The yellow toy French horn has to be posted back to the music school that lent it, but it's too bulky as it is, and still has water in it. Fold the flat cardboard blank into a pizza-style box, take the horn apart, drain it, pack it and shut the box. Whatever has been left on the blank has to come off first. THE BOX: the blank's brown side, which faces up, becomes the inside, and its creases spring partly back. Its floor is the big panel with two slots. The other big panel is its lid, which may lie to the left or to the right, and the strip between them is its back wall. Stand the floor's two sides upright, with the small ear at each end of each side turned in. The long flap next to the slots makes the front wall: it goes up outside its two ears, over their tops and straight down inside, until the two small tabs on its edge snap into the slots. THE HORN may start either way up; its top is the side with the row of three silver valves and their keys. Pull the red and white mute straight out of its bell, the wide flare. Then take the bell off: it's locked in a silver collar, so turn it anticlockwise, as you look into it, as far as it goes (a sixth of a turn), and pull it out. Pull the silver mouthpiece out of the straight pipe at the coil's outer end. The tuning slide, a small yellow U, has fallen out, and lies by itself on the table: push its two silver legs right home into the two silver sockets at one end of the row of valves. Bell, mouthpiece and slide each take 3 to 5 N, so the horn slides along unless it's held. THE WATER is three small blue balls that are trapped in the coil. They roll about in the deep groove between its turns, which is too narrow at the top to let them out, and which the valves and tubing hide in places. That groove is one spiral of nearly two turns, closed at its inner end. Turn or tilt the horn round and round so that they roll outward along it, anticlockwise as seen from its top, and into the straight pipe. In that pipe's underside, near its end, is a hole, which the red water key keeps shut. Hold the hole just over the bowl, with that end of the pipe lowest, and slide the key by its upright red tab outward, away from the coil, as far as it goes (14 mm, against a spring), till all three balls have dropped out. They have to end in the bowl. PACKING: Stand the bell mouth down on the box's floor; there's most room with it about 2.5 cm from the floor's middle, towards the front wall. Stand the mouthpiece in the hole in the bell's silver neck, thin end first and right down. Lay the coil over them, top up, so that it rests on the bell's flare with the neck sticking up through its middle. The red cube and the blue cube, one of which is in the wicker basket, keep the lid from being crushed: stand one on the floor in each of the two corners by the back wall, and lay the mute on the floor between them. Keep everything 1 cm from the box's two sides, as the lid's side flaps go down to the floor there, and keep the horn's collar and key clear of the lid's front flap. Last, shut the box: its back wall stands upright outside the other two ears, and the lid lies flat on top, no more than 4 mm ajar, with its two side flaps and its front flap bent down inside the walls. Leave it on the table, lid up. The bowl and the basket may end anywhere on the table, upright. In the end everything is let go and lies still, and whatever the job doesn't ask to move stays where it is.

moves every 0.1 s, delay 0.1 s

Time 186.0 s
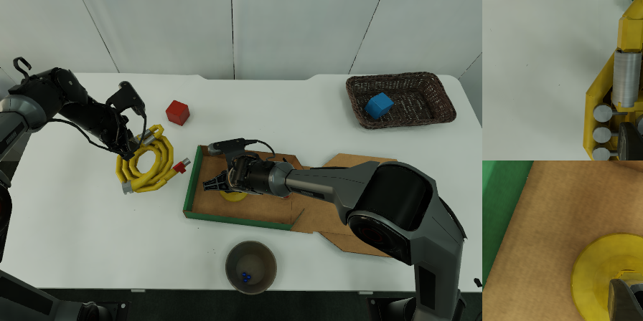C561 R494678331485591538597505525019 L436649340523596513559497420014

R502508499
R502508499
R502508499
R502508499
R500500500500500500490
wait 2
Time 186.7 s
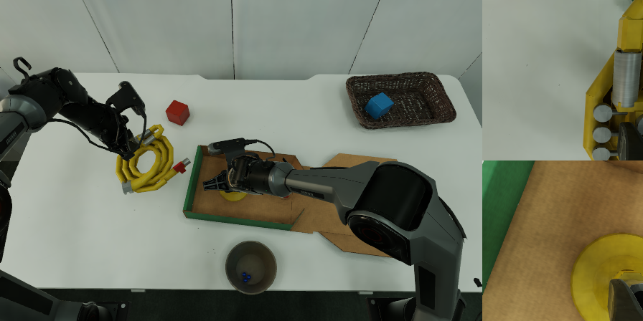C561 R494678331485591538597505525019 L436649340523596513559497420014

hold
R500501500500500500516
R500501500500500500516
R500500500500500500512
R500498500
R500497501
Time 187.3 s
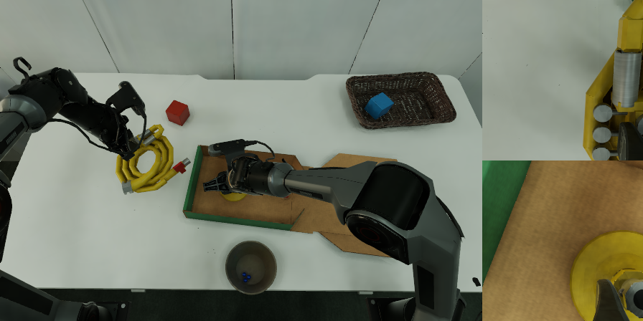C561 R494679331485591538597505525034 L436649340523596513559497420014

R500497501
R500497501
R500497501
R500497500
R500498500
R500498501
R500483497
R502468494
R503472494
R511476496
R517479498
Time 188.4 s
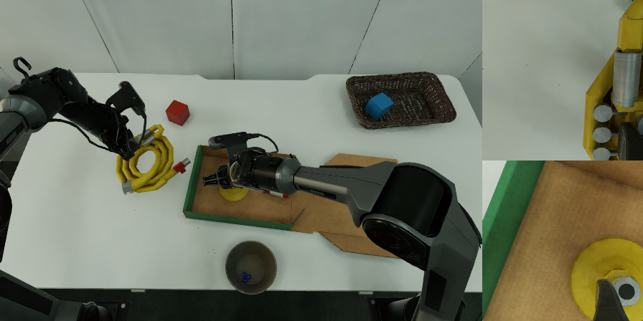C561 R495670331484590540597506525034 L436649340523596513559497420014

R528485505499498499506 L513502501500504501490
R537493512500498499506 L525504501500509503490
R541500517500498499500 L535506501501513504490
R526501513 L526506502501510503490
R524500513501497501500 L525507504501509503490
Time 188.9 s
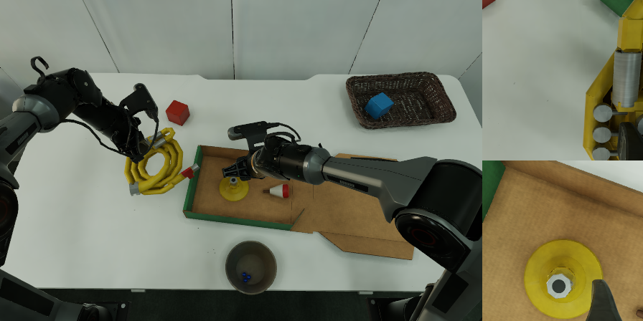C561 R508666335485591539596504526039 L444649338523597511551498414014

R527499515501497501500 L528507506501510504490
R533499518502496501500 L534508507502512505490
R525499514 L526507506502509504490
R524499513501497501507 L526507506502509504490
R527499515501497501507 L528507507502510504490
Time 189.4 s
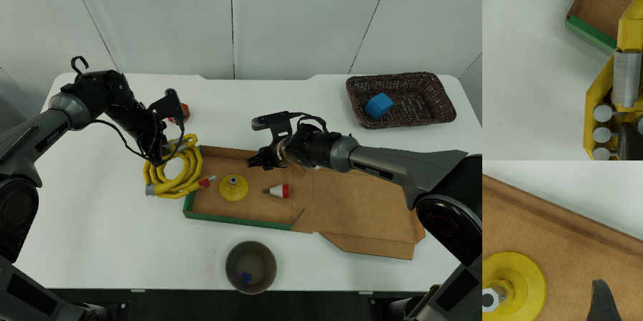C561 R520666341484590540595503530041 L455651338521598508538499408014

R533499518502497501500 L534508507502513505490
R524499514 L526506506501509504490
R524499514501497501505 L527507505501509504490
R527498516501497501505 L529507504501510504490
R533498519502496502500 L535508504501513505490
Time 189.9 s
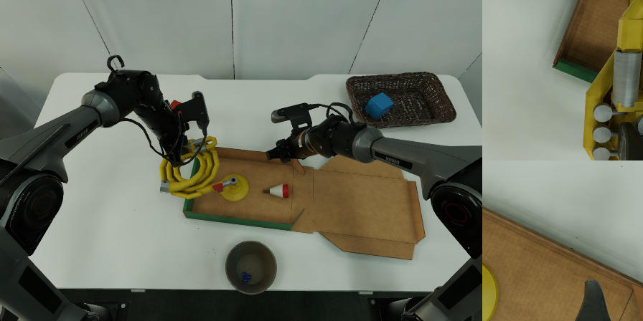C561 R532666348483590541594503533048 L467653340518598507525502403014

R524498515502498502500 L526507502501510504490
R524498515502498502500 L526507502501510504490
R527498516502497501500 L528507503501511504490
R533497520502497501500 L534507503501513505490
R524497517502498501500 L526506502501510504490
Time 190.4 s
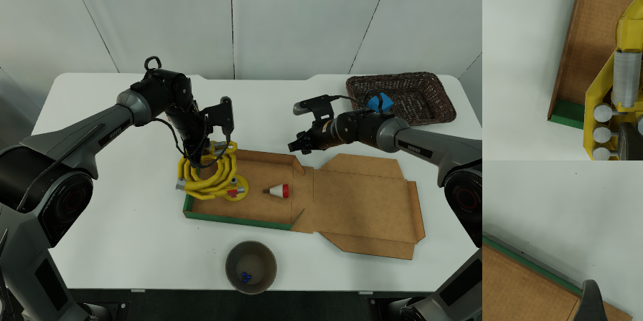C561 R545666354481589542593503537050 L479656340516599505510504401014

R523498518502498501508 L526507502501511505490
R527500517501497501508 L528507503501512505490
R533502519500496501500 L533508503502514505490
R524503514 L525507501501511504490
R523503514500497501500 L516511501500508504490
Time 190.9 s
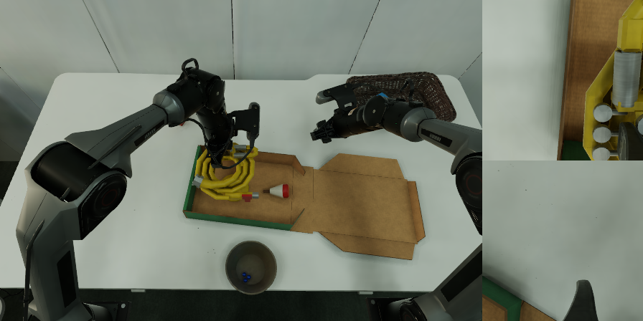C561 R556664361479587545592502539057 L490657341513599504497505400014

R526503515500497501500 L508516502498505505490
R533503519500496501500 L506521503497505506490
R524503514 L505517502498504505490
R524503514499497502508 L503510501499503504490
R526502515500497502508 L501504501500502502490
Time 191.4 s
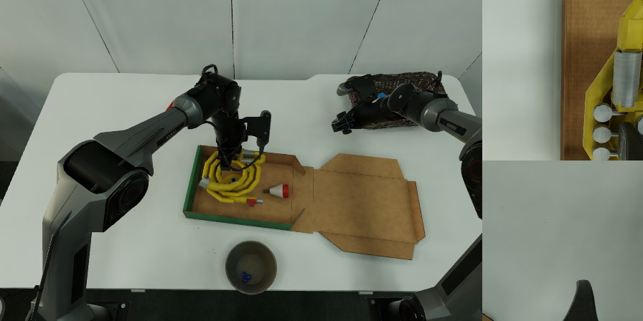C561 R570663368478586546591501542059 L495663340509600500490500401014

R531502518500496502500 L500501502
R523502514 L500501503
R523502514500497502500 L500501503
R525502516500497502500 L500502502
R531502519500496502500
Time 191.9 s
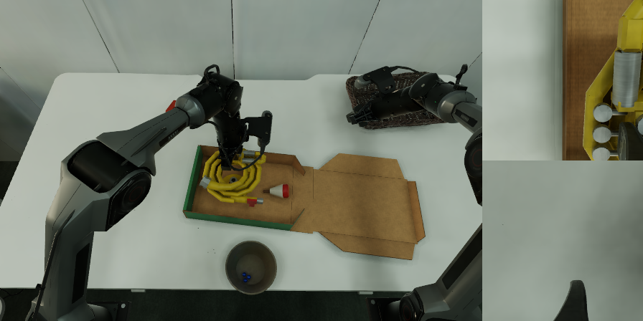C561 R582663375477586546589500545064 L495664341508600500489501401014

R523502513500498502500
R523502513500497502508
R525502516500497502508
R528501519500496502500
R523502513500497503500
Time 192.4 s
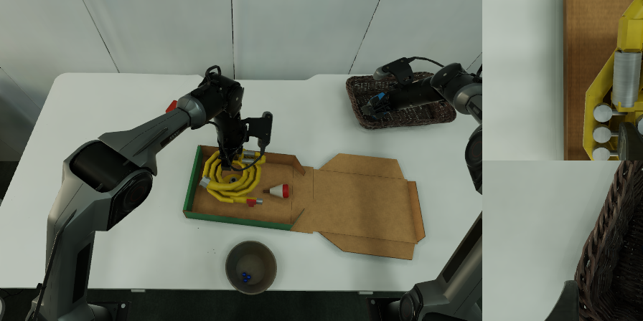C561 R593663381476585547588498547071 L495664341507600500488501401014

R518502510499497503500
R514502509499497502500
R513502509500497502500
R511502508500498502500
R509503506499498502500
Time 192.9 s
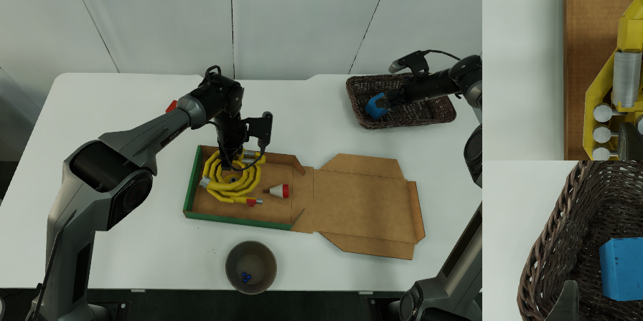C561 R604662387474584548587499550071 L495664341507600500488501401014

R507503505499498502500
R505503504
R505504503
R505504503
R505504503499498501500
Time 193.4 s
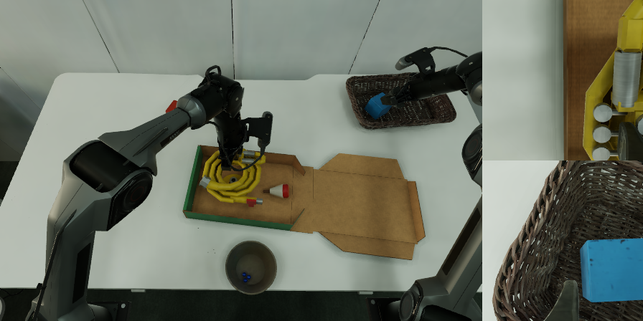C561 R608662390474584548587498550071 L495664341507600500488501401014

R503504502
R500504500
R498504499
R497504499
R497504500
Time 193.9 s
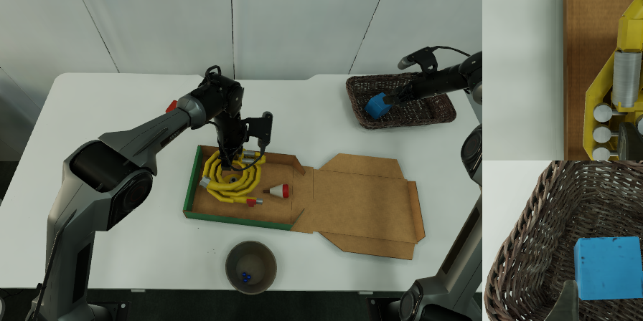C561 R609662390473584547586499551071 L495664341507600500488501401014

R497504499
R498503500
R498501500
hold
hold
hold
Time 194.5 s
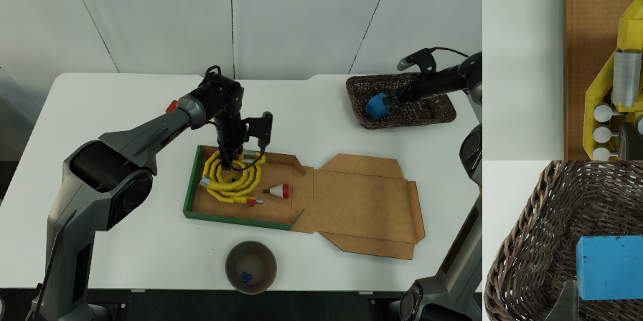C561 R609663390472584547586499552071 L495664341507600500488501401014

hold
R496512505500499502500 L500507498500501502490
R492525509499499504500 L500515497499501504490
R489533511499499505500 L500525497499501503490
R487536511498499505500 L500532499
R489526510499499503500 L500532501
R490516508 L502531505
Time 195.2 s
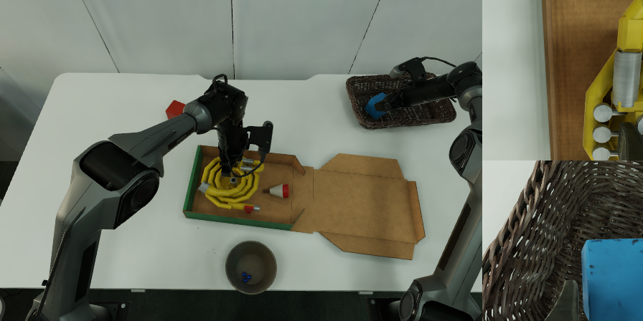C561 R608672392468584545585504552071 L495670339503600497486497401014

R493506506 L504525507504499498490
R496501504 L504521507504499498490
R497499503 L503513507504499498490
R497499502 L503508506503500498490
R497499502501500501465 L503505505503500498490
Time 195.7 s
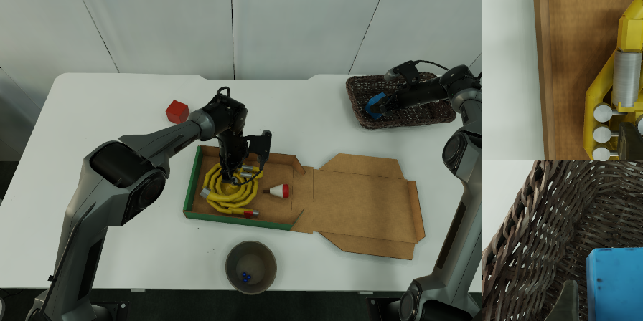C561 R606677394467584544585506553071 L494679339502600497486497401014

R497499502501500501465 L503504505503500498490
R497499502501500500478 L503504505503499498490
R498500501500500500487 L503504505503499498490
R498500501500500500487 L502503504
R498500501500500500487 L501502502
